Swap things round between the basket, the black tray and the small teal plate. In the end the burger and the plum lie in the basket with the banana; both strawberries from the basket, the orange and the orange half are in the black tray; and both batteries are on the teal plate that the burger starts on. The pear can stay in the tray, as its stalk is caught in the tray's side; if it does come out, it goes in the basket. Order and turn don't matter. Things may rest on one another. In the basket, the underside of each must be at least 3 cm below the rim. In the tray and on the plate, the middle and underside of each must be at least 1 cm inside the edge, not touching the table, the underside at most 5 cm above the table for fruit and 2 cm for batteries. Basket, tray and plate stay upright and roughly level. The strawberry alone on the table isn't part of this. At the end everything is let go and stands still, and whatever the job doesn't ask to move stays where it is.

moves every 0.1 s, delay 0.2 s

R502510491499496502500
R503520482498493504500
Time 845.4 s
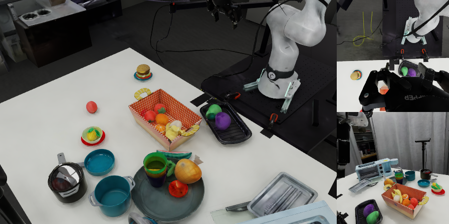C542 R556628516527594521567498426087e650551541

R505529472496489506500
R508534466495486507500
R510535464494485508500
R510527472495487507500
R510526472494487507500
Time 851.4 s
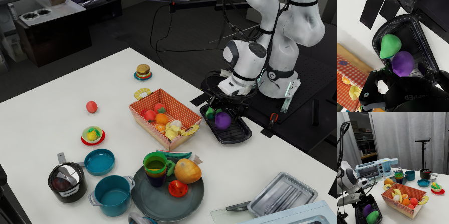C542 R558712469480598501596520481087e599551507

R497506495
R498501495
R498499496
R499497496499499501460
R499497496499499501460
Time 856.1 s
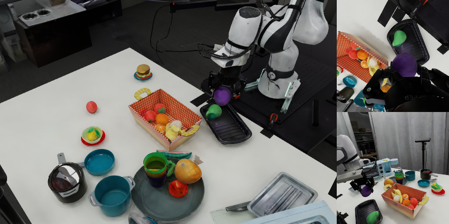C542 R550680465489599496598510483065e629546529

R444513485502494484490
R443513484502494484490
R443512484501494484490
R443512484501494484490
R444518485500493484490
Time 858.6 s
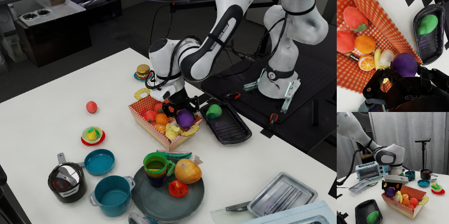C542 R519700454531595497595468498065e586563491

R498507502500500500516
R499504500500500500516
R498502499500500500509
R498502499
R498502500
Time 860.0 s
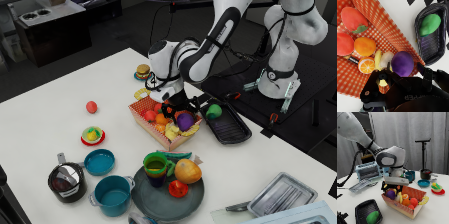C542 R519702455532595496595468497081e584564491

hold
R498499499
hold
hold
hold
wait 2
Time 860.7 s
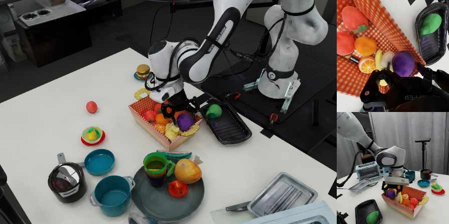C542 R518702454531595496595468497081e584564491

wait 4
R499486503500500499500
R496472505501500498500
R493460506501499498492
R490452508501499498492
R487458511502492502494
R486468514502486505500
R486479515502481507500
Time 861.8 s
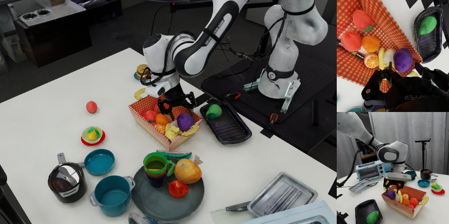C542 R514694454532595496595468498072e585563493

R486485516502478508500
R484488516501477509500
R481488515501476510500
R481488515500476511500
R481487515500476511500
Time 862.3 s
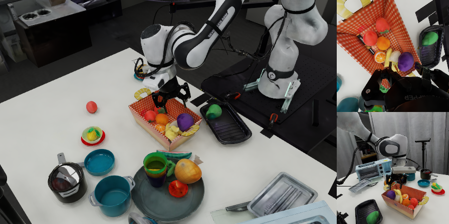C542 R507688458524597504595476520072e586561495

R483489515500476511500
R486491515500476511500
R490495514500475511500
R493498513500475511500
R495504513500481508500
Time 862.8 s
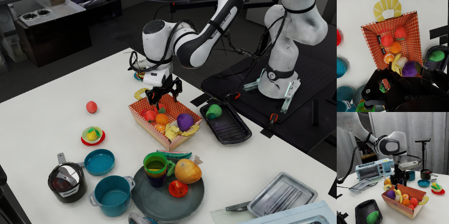C542 R497686462509599509587487547072e587561496

R497508513499487505500
R499509511499492503500
R500511509499495503500
R501512505500496502500
R503513503500497502500
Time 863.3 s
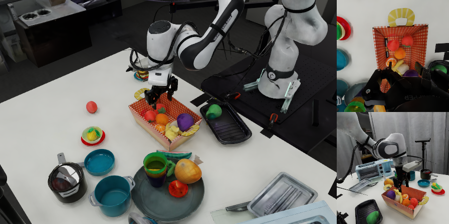C542 R493688466501600509578494563072e587560496

R503513502
R503512502
R502511502
R502510502
R503507502
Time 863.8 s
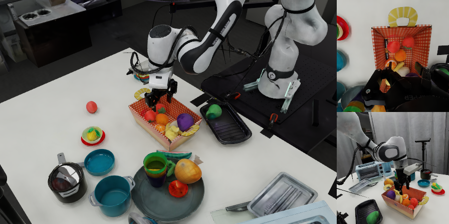C542 R493693467500600510577494564072e585561496

R503504501
R503502501
R503501501
R503500501
R503500501
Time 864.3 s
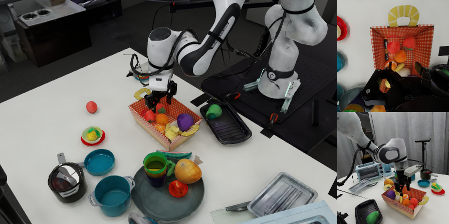C542 R493695467500600510577494564072e584562495

R504500501
R504500500
R504500500
R504499500
R503499501
R503499501
R503499501
R503511502499498502500
R502523503499497503500
R502536505499498502500
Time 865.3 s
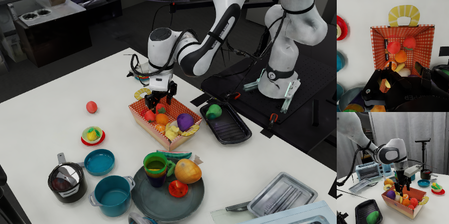C542 R492695467499600510576495564072e584562495

R501544505
R500541504
R499536502
R499528500
R498522499
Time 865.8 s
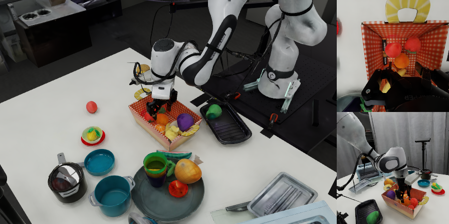C542 R493707469497600509575496566072e580566493

R497517498
R496513498
R496508497
R495504496
R495502496
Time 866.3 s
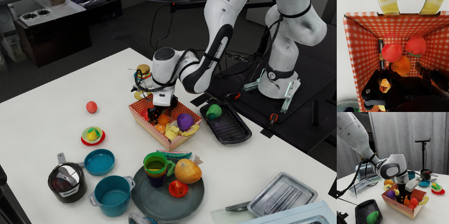C542 R494715470497599509575496566072e576570491

R495501496
R496501496499500500460
R496501496499500500460
R497501496499500500460
R497501497499500500460
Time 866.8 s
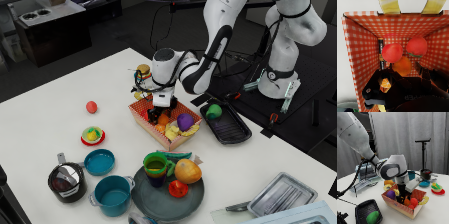C542 R493716470497600509575496566064e576570491

R497501497499500500460
R497501497499500500460
R497501497499500500460
R497501497499500500460
R497501497
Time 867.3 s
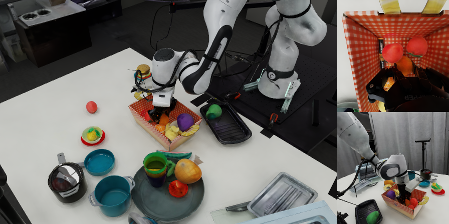C542 R493716470497600509575496566045e576570491

R497501498
R498501499
hold
R504493501501500499490
R509486501502500497490
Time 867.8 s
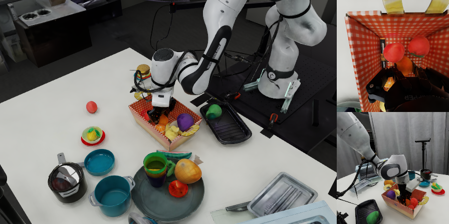C542 R492716469497600508575497566045e576571491

R510471500502500497490
R511457499502500497490
R513441499
R517431499
R520426501
R524424503
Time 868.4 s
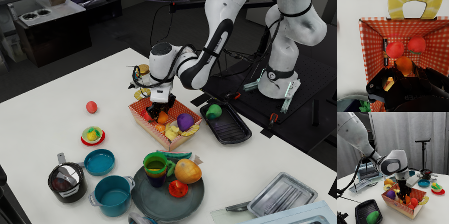C542 R492707467498600508575496567045e579567493

R520435505502502501490
R515447506502502502490
R515467509502503502490
R516483510503503500490
R516494511504503499490
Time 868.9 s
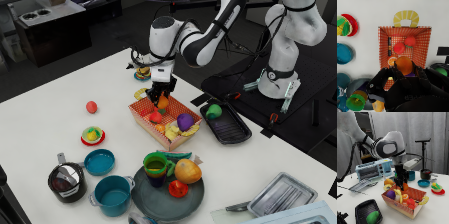C542 R492684464496600505573499568045e589558500

R516497510504503499490
R515497509504503499490
R514496509504502499490
R513495508504502499490
R513495508504502499490
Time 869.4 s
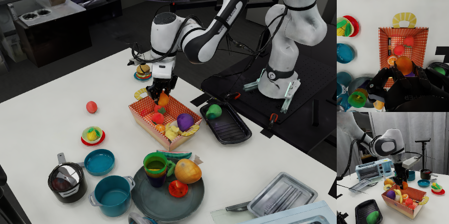C542 R493683465496600505573500568045e590557501

R513495508504502499490
R513495508504502499490
R513495509504503499490
R512495507503502500490
R509495505
R507495504
R506496504
R505496504
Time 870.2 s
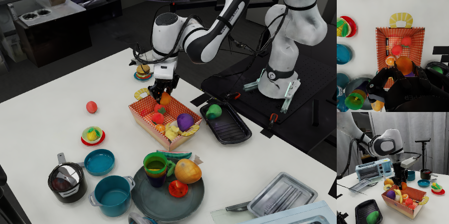C542 R495682466496600508574497567045e591556501

R505497504
R505497503
R505497503
R505496503
R505496503
R505496503
R505497503
R505497503
R505497502
R504497502
R503498502
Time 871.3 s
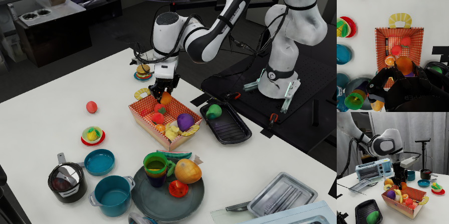C542 R495682467496600508574497567045e592556501

R503498502
R503498502
R503498502
R503498502
R503498502
R502498501
R502499501
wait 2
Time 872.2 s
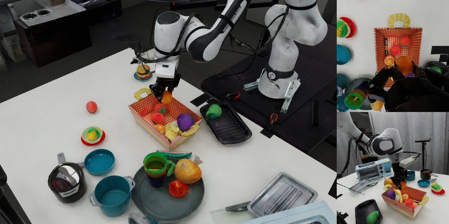C542 R496681467496600509575497567045e593555502

hold
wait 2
R510502497500502500490
R521504494499504501490
R534506490499506502490
R542506488498507503490
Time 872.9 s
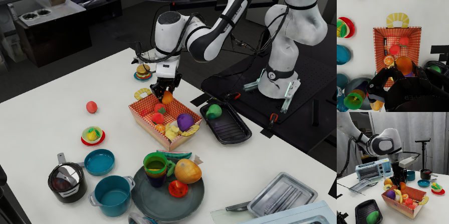C542 R498682467496600509575497566045e594555502

R546506487497508505490
R547505487496508505490
R548505487496508505490
R547505486496508505490
R533502490497505505490
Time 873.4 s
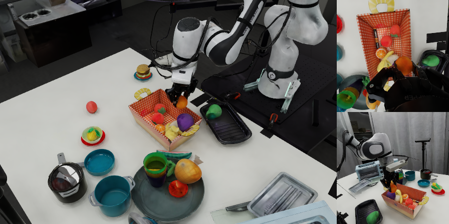C542 R513685463496599510581498558045e600552504

R532503489496505505490
R534503488496506505490
R539504486496507505490
R530502488496505504490
R532502487496506504490
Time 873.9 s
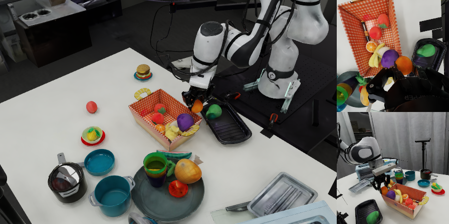C542 R528687460493599509586501551045e607549508

R533502487496506505490
R539504486496507505490
R530502488496505504490
R532502487496506504490
R533502487496506504490
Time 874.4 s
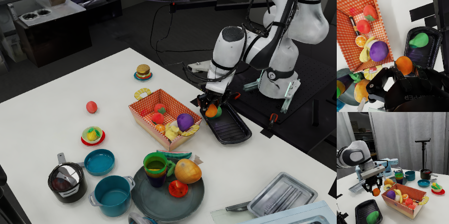C542 R542690457491599508590505544045e612547511

R539503485496507505490
R530502487496505504490
R530508487496506504490
R529513487496507504490
R530518487496507504490
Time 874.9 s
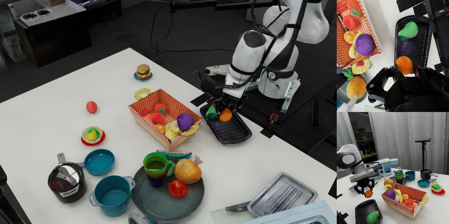C542 R556692454488599508593508536045e617546513

R522529488496505503490
R512537490497502502490
R503540491497501500490
R497540492
R494536492498501498490
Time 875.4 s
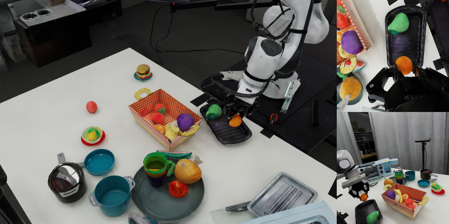C542 R565699453483598507594514531045e616547510

R490529491
R488524489
R488521489
R489519489
R491518490
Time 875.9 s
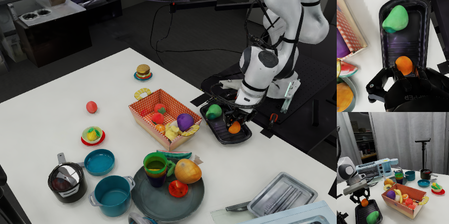C542 R566709454485599508595513530045e608550502

R492514489
R494513490
R495513491
R496513491498500499490
R496511491
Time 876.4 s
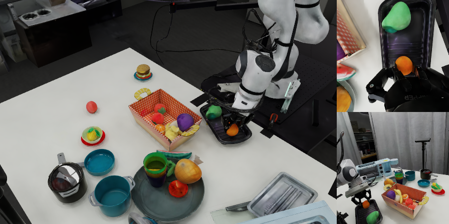C542 R565712454485599508595512530045e604552499

R496509489
R495507488
R495506488
R496506488498499499519
R496506488498499499519
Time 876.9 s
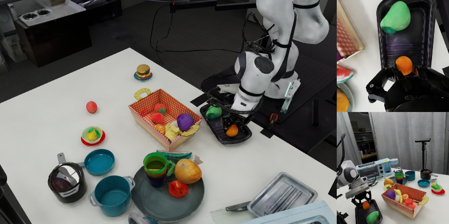C542 R565714455485599508595512529045e603553497

R496506488498499499519
R496506488498499499512
R496506488
R497505490
R498505493
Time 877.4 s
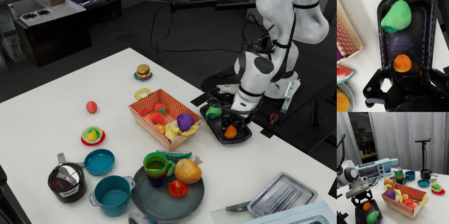C542 R564714454485599508595512529064e603553497

R500503496
R500501498
R501500498
R501499498
R501499498
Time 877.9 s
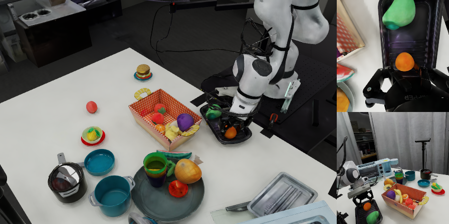C542 R563716452486599507595512530064e601554495

R501499499
hold
hold
hold
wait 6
R504484502
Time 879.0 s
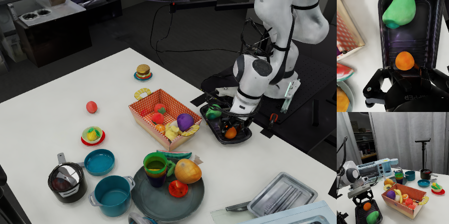C542 R564716452486599507595512530064e601554495

R508469503501500498500
R493454509503501497500
R476443517506501496500
R457440524508501495500
R445442525508501494500
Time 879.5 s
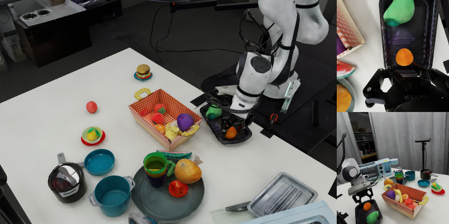C542 R563710450490599507595508529064e604552498

R446452522508501494500
R451462518507501494500
R456470516507501493500
R469479512506501494500
R467483511506502494491
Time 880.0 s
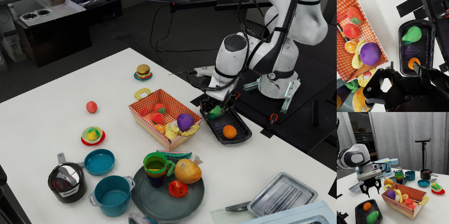C542 R544692457496599514596500528064e610548508

R464486512507502494491
R458486513507502493494
R464489511506502494500
R461493512506502493500
R459495512507502493500
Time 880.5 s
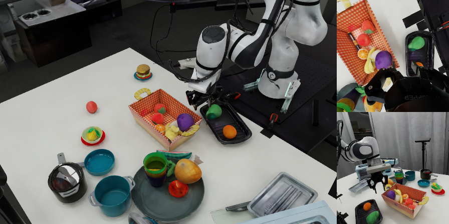C542 R532685460501598519596494527054e606549507

R454496514507502492500
R461497511506502493500
R459499511507503493500
R457500512507503493500
R452500513507503493500
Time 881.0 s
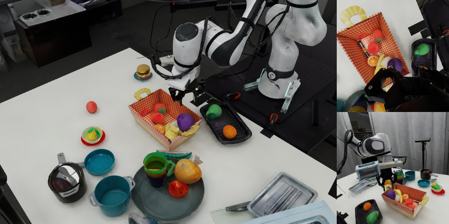C542 R518683464507597523596487526054e597553503

R459500511506502494500
R458500512506502494500
R457500512507502493500
R452499513507503493500
R459499511506503494500
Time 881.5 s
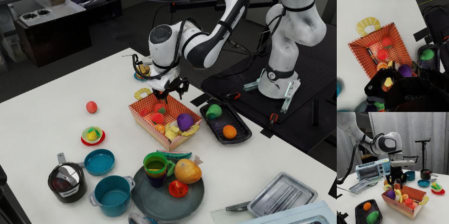C542 R504684468513595528595480524054e586560498

R462507513506503494500
R467512514506502494500
R470515515506502495500
R473514514506502495500
R480509511505502496500
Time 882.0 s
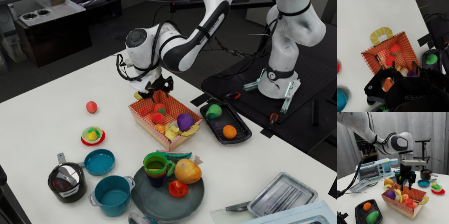C542 R491686472519593532594473521054e576568495

R487507510505502497500
R493506508504502498500
R496505508503502499500
R498505509503501499500
R498505509503501499500
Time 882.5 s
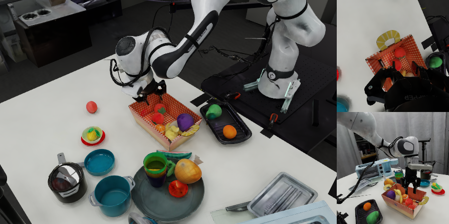C542 R486691475522591534593470520054e570575493

R497505509
R497506509
R497505509
R496503507
R495501506
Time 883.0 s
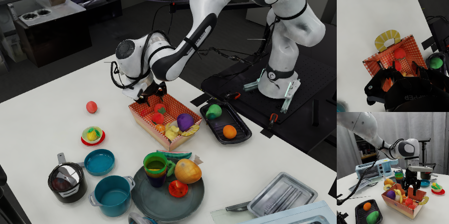C542 R487694476524591535593468520054e569576493

R495499506
R495499505
R495499505
R495499505
R495499505
R495499505
R495499505
R496499503
R497499501
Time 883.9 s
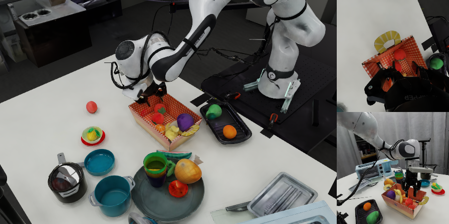C542 R487695477524591535593468519054e569577493

R498499500
hold
hold
hold
hold
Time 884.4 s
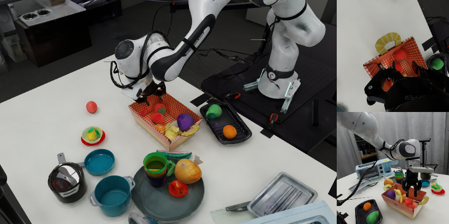C542 R486695478524591535593468519054e568577493

hold
hold
hold
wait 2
R504509503500505506500
R508518506499510512500
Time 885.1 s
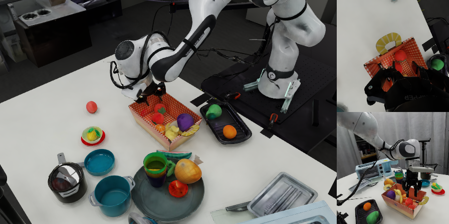C542 R486695478523590536593469519054e569577493

R512529511498509512500
R519534515498507510500
R521530516498505506500
R519524514499503503500
R516518511
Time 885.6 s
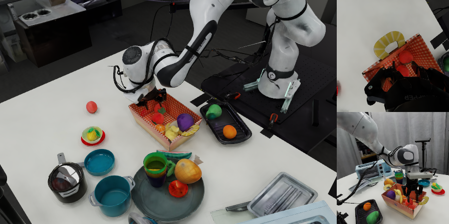C542 R485704480516593534597479511054e569577493

R513516509
R513518509
R513521510
R512520510
R512519510
